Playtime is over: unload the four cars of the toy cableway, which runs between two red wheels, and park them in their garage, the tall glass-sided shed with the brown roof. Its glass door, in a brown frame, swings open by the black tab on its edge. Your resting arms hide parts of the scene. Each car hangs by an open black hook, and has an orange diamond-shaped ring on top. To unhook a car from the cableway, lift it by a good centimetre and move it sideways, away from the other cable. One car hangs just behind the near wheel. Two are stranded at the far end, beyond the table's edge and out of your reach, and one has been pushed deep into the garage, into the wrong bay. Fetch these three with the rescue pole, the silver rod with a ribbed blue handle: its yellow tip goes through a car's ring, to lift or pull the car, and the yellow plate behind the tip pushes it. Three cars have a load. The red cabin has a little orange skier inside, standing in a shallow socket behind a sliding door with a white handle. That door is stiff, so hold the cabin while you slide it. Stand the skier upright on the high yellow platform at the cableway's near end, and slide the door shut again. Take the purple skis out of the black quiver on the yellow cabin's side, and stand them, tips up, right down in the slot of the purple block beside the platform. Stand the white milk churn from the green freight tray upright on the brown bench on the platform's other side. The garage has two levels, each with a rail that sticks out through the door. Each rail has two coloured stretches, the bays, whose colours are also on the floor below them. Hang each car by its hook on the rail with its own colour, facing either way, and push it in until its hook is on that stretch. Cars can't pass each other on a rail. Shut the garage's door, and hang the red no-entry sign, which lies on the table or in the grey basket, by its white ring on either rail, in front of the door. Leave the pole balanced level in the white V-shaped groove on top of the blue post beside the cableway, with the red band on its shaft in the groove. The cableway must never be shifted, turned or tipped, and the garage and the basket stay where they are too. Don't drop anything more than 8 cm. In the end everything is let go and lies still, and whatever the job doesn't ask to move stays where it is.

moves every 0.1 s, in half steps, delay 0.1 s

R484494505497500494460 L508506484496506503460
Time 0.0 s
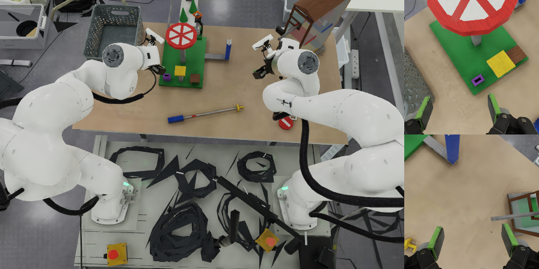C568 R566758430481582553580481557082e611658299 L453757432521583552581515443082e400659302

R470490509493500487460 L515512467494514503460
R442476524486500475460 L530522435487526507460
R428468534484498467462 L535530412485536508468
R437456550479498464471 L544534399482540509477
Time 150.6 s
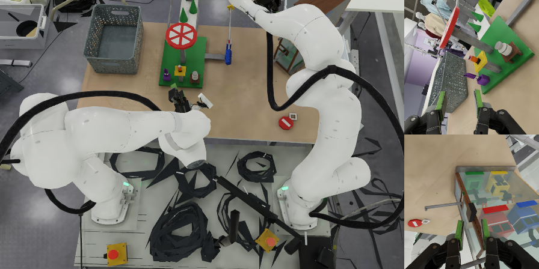C568 R576736470549587493560472575025e590688369 L477757402477519595549587495042e414659309

R497502496
R497502496
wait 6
R486506484503508499516
R469514468504514497516
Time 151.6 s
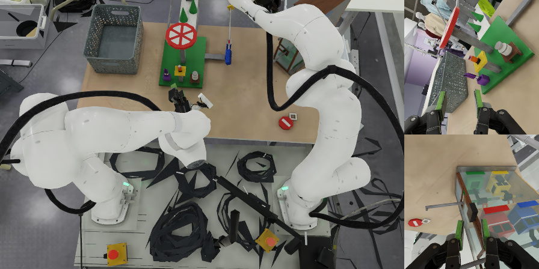C568 R576736469549587492561472574027e590687368 L477757402477519595549587495042e414659309

R442528438507528495540
R426536418511540492540
R427540398508544498532
R436536394507542504523
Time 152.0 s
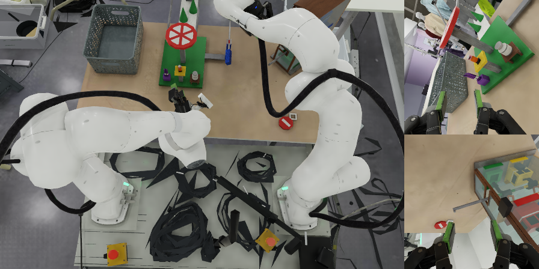C568 R563742455550585485575466557057e588683364 L477757402477519595549587495042e414659309

R454532387505542512515
R457534380503542515507
R462536376501542519500
R464536377501542519500
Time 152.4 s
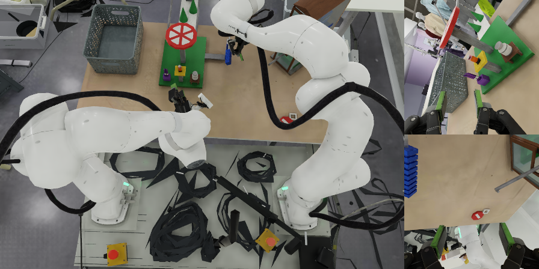C568 R552749431537589474591472530077e592673352 L477757402477519595549587495042e414659309

R474536382501542519500
R481536386501542519500
R506540404500542521500
R526542417497544519500
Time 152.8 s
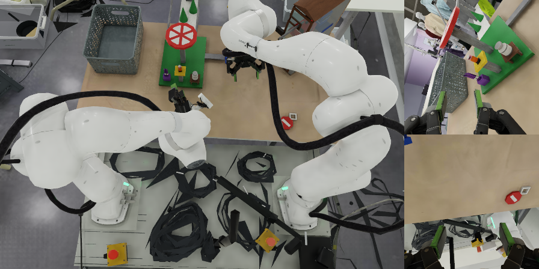C568 R548755407515593465599484500077e598663333 L477757402477519595549587495042e414659309

R558546438496544516500
R574548451494544515500
R595550462492544516500
R606550470490544515500
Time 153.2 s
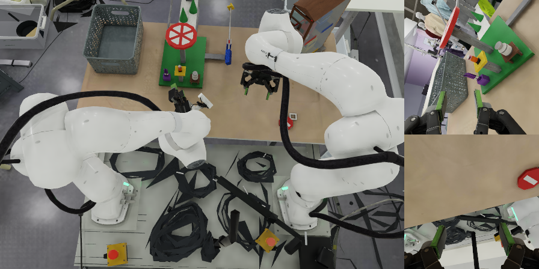C568 R560765394493591460594494468077e603659317 L477757402477519595549587495042e414659309

R614552477490544515500
R612552476491542513500
R611550475491542513500
R609548478493542514500
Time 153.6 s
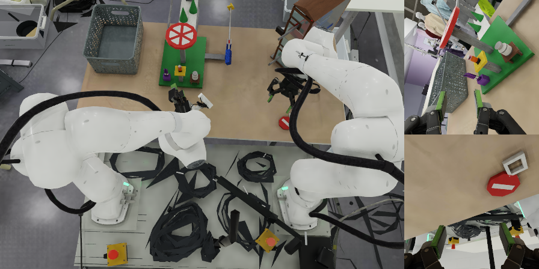C568 R584776388470586459579498439077e607658313 L477757402477519595549587495042e414659309

R582534487494530511500
R557526492496520507500
R517510502497508501500
R505504503
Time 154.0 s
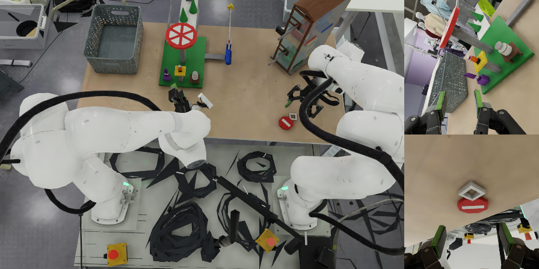C568 R599782385457582462565500424077e610658314 L477757402477519595549587495042e414659309

hold
hold
hold
hold
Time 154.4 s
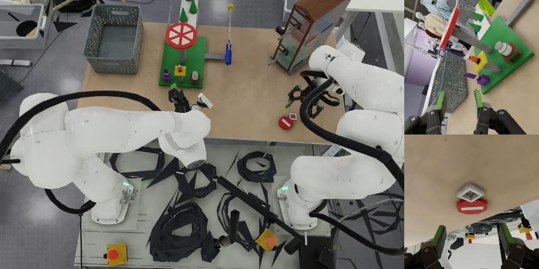C568 R599782385457582462565499424077e610658314 L477757402477519595549587495042e414659309

hold
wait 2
R496510495500498500500
R490520490
R481538481502496501500
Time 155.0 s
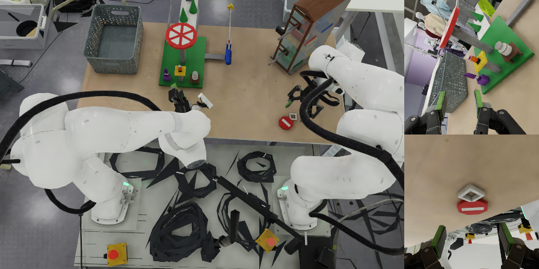C568 R599783385457582462565499424077e610658315 L477757402477519595549587495042e414659309

R475548475502494501500
R477542479
R482532486
R492516494
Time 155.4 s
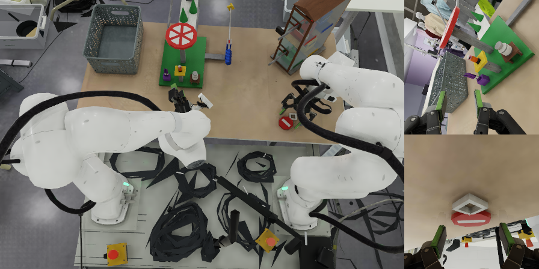C568 R595792380458582461567499426077e610658317 L477757402477519595549587495042e414659309

R495512493
R495506497500500500460
R496502500500500500460
R497500501500500500460
